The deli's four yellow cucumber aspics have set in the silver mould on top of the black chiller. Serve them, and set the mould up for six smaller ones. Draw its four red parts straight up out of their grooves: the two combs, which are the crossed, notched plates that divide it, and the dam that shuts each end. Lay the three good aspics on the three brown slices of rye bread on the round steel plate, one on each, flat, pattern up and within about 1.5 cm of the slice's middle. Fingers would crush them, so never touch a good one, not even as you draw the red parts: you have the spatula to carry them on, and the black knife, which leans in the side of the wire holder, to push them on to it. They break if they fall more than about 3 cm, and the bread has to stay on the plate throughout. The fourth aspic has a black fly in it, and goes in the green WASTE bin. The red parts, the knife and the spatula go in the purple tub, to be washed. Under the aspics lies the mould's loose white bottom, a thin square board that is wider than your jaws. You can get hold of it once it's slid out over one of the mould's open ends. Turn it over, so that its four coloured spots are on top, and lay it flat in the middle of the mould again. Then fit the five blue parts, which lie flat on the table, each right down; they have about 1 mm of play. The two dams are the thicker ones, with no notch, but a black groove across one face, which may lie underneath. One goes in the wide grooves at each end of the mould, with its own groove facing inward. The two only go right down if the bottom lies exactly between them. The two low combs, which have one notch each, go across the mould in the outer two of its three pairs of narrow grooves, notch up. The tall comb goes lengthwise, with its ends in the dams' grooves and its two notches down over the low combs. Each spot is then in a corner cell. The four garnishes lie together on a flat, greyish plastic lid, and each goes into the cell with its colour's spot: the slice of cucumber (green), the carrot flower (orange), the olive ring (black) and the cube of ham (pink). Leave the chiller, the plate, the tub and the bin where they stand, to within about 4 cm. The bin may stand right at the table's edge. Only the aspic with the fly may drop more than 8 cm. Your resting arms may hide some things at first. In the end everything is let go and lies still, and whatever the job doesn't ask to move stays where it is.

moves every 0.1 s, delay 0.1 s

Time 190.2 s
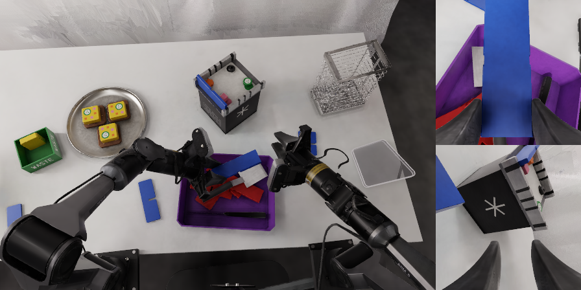C567 R531675328455543578510415552026 L496690310573568502528472408042

R491492450527475493500
R488496452526474491500
R477503463518471490500
R469509473510469490500
R464511486502468493500
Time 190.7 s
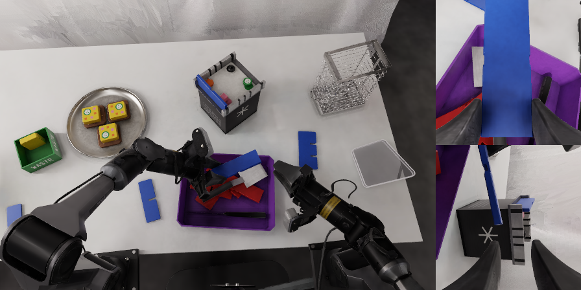C567 R528676309430525567484403520026 L496690310573568502528472408042

R465513497495470495500
R470507504495475498500
R475504507495479500500
R484499505498487501500
R491494503500493502500
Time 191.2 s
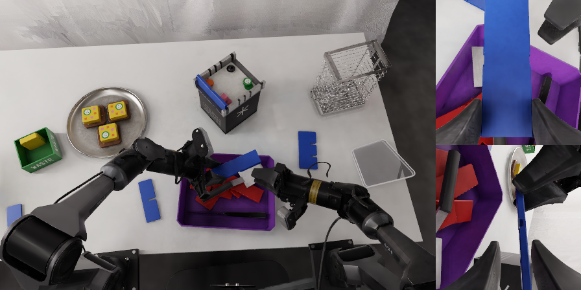C567 R517685307414537537469407520026 L496690310573568502528472408042

R495492501502497503500
R497491501502498503500
R497491501502498502500
R497491501501499503500
R498493501
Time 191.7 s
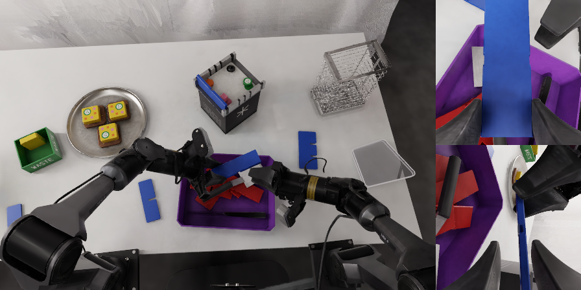C567 R515685308413536533469407519026 L496690310573568502528472408042

R499495500
R500496501
R500498501
hold
hold
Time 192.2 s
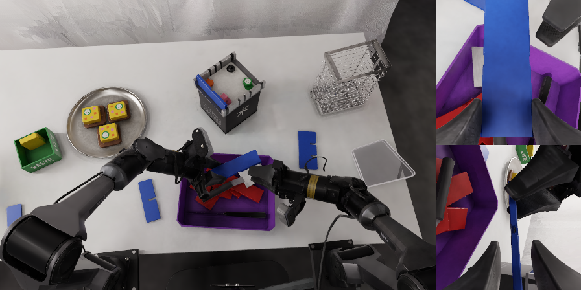C567 R515683308412534533471406519026 L496690310573568502528472408042

hold
R489503504
R479507508
R471510512
R470513515500503498500
R481511512500503498500
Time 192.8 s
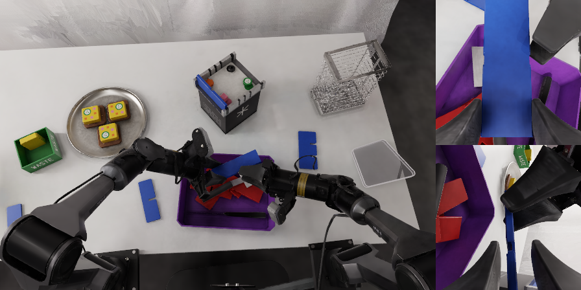C567 R508684309411533531471406518026 L496690310573568502528472408042

R492508508500503498500
R499506505
R500505503
R500505502500501498475
R500504502500501498475
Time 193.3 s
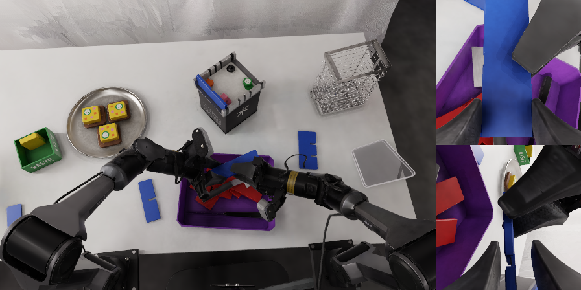C567 R504686311412534533471406519026 L496690310573568502528472408042

R500503502500501499488
R500500501500500500494
R500500501500500500494
R500500501500500500494
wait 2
L500501499499501500516
L500501499499501500516
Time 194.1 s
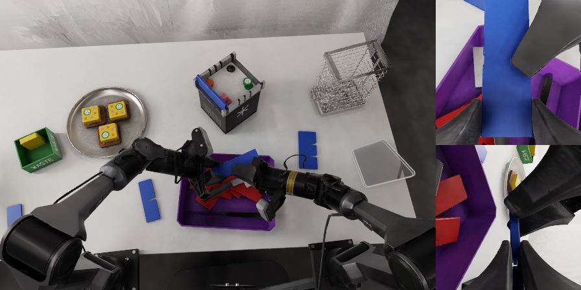C567 R504687311412535533470407519008 L496690311573568502529472408042

L501500499500501500514
hold
L499501503
L499501503
L499500503
L488492503500498501500
L478483503
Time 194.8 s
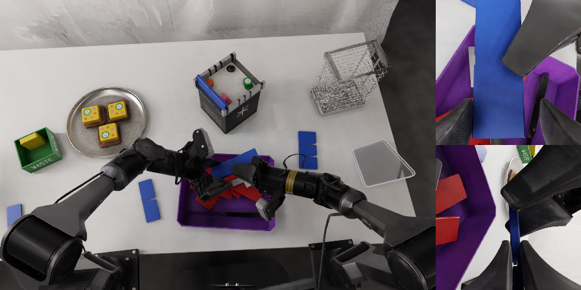C567 R504687312412535533470407519008 L497690310573568501527471408056

L469482503498494503500
L465485502496490505500
R507487507501510502494 L464498502493482509500
R515474515502519504494 L462509501490477511500
R522464526499528507494 L460518501488472513500
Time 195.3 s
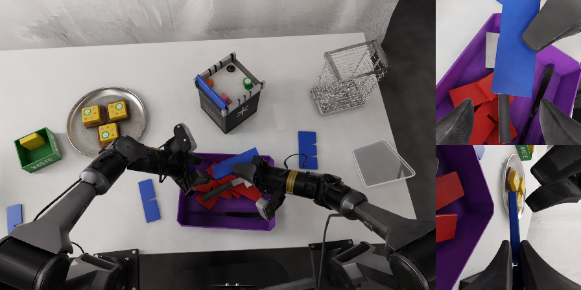C567 R505686312413535535470406518008 L486685311570571505538469413056

R525461533495533510494 L459521503488470514500
R524465538489534512494 L459521505488469515500
R522465542486533514494 L459521506489469515500
R519469544482531516494 L459521505489469515500
R516473544481529517494 L458521504489469515500
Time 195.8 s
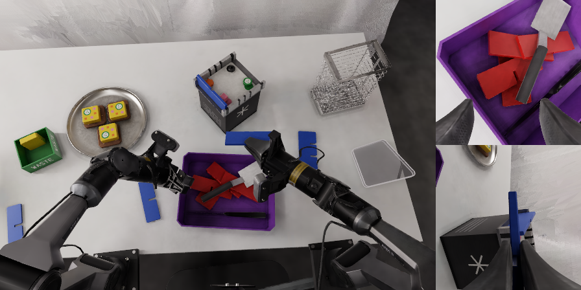C567 R513673325431530566491406533008 L472693310551585512572465440056

R512479545479526517494 L458520504489469515500
R510485546477525517494 L458520504490469515500
R507491547476523517494 L458521504490469515500
R507494547475522518494 L458523504489469515500
R506498548476520519494 L458523503488470515500
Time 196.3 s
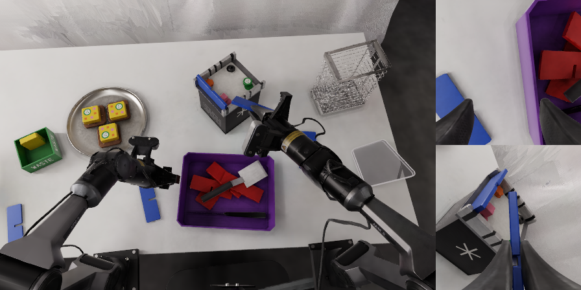C567 R517664345453540579531424557008 L455702311524596513596478485056

R505500548476519519494 L459522502487470515500
R502502549477516520494 L462519502489473513500
R500503550477515521494 L466516502490475512500
R498505552478513522494 L478509502495484508500
R497507554478512522494 L488504502498492505500
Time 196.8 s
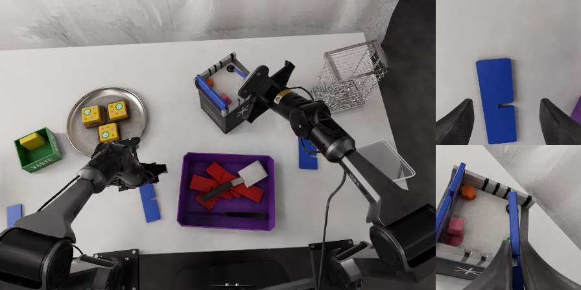C567 R516665365460555573563458565008 L440710311504600501597496524056

R496510553480509523494 L494500503500497502500
R496512552482507523494 L497499503
R499515539489504518494 L497499503
R502517527495502513494 L497499502
R502510513499500506494 L498499502
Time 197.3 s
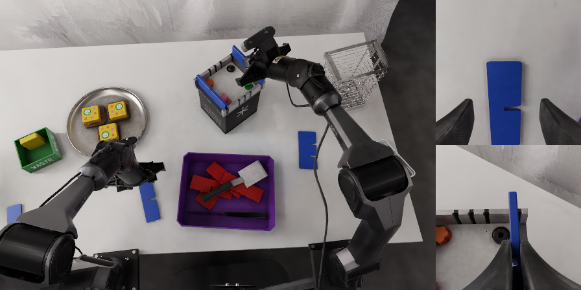C567 R514671385453561564578496562008 L439711311502600500596498529056

R501502507
R501496504
R502495504
R502495504
R502495504
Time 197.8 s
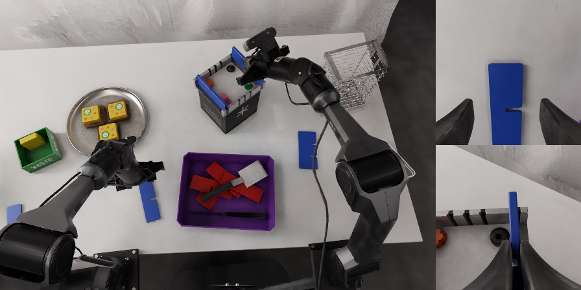C567 R514674387450560563578500562008 L438711311501600500596499529056

R502496503
R502497502
R501499501
hold
hold
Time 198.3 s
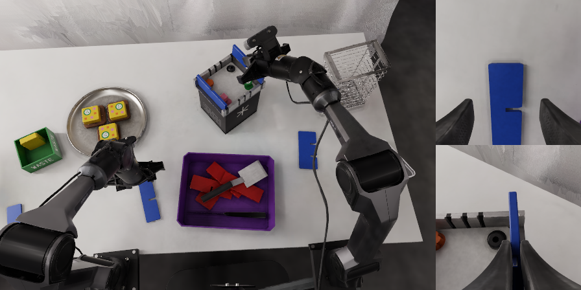C567 R515673387450559563578499563008 L438711311501600500596499529056

hold
R498498501 L500506500
R497496502501500501494 L500512500
R497497502 L500517500
R498499501 L500520499
R498505500 L500520498
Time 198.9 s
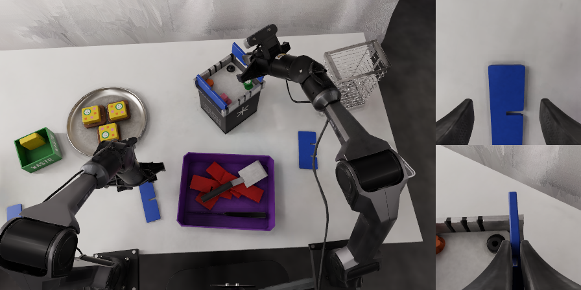C567 R514672388450558564578499562008 L438714311501600499596500529056

R498510500 L500520498
R499512499 L500520498
R499514497 L501520499
R499514495 L501519499
R500513494 L501517499
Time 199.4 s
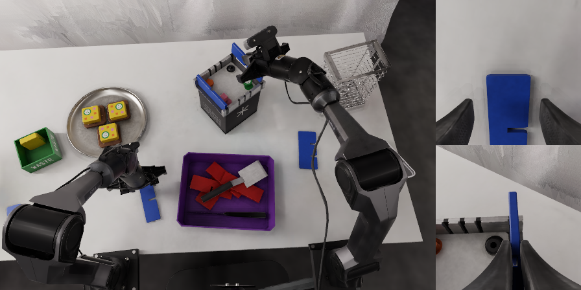C567 R514673389450557565578498562008 L438720311500600499596500529056

R500513495497499499494 L501516498
R499513495496498498494 L501516498
R499514495495498497494 L501511497
R499516495494498496494 L501507497
R499519495494498496494 L501503497
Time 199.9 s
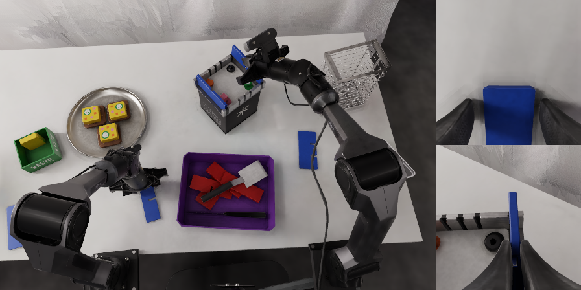C567 R514675389450558565579499562008 L438726311500600499596500530056

R498521495494498496494 L501502497
R498522495495498497494 L501502497
R498522495494498496494 L501502497
R499521496494498496494 L501502498
R498519496494498496494 L501501499
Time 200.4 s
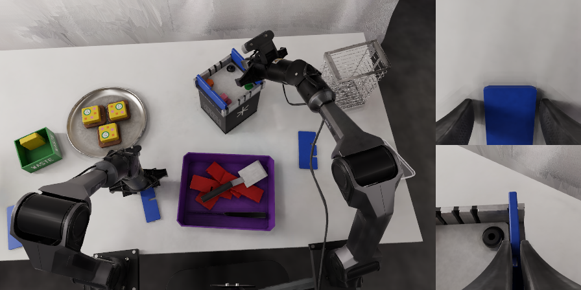C567 R514679389451561563578499562008 L437727311500600500596500530056

R498517496494498497494
R498515496495498497494
R498514496495498497494
R498513496496498497494
R498513495496499497494
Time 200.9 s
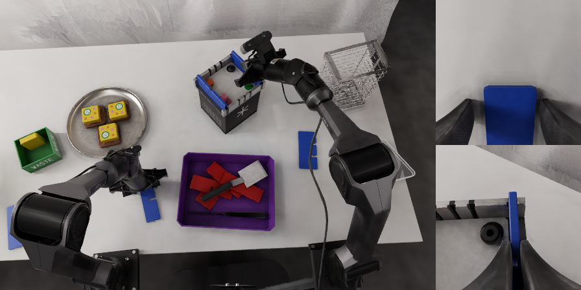C567 R514681389452564561578499562008 L437727311500600500596500530056

R498513495497499498494 L501501499
R498512495497498498494
R498512495497498498494
R499512495497499498494 L501501499
R499511496497499498494
R499511496497499499494
